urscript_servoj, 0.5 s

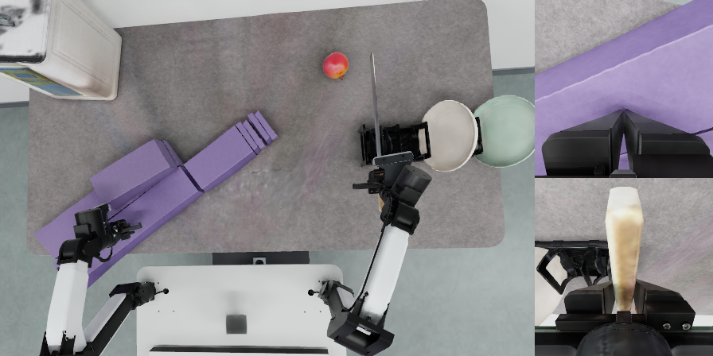R joints -27 90 69 -42 -14 -25, 352 -431 132, 50 2 -86, -3 100 0, 19. L joints 7 69 46 -56 -1 -5, 216 326 72, 17 3 -98, -21 98 -1, 0. Camera 282 -216 1059, 7 10 -99, -3 -99 -10
servoj([-0.4681, 1.5735, 1.1970, -0.7260, -0.2455, -0.4398]) # right
rq_move(202) # right
servoj([0.1162, 1.2027, 0.7962, -0.9711, -0.0218, -0.0919]) # left
rq_move(255) # left

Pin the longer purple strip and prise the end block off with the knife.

servoj([-0.4697, 1.5716, 1.2008, -0.7266, -0.2572, -0.4452]) # right
rq_move(255) # right
servoj([0.1184, 1.2123, 0.7912, -0.9628, -0.0245, -0.0852]) # left
